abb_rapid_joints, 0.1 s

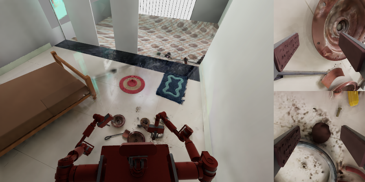R joints 156 -86 -153 -40 66 99 -141, 382 -210 48, -27 4 -96, 13 99 0, 58. L joints -118 -83 120 -73 -31 75 -60, 537 270 73, 22 -33 -92, 53 -75 40, 59. Camera -102 21 1324, 67 -4 -74, -3 -100 2
T_ROB_R: MoveAbsJ [155.6,-85.6,-152.6,-39.7,65.6,98.6,-141.1], vmax, fine, tool0;
T_ROB_R: g_MoveTo 58.2;
T_ROB_L: MoveAbsJ [-118.3,-83.3,120.0,-73.5,-31.2,74.9,-60.5], vmax, fine, tool0;
T_ROB_L: g_MoveTo 58.6;

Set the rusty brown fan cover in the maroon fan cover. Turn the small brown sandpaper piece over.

T_ROB_R: MoveAbsJ [154.9,-87.5,-149.6,-35.5,62.3,99.2,-145.0], vmax, fine, tool0;
T_ROB_R: g_MoveTo 45.7;
T_ROB_L: MoveAbsJ [-118.8,-83.9,120.1,-70.4,-31.3,72.8,-59.3], vmax, fine, tool0;
T_ROB_L: g_MoveTo 46.4;
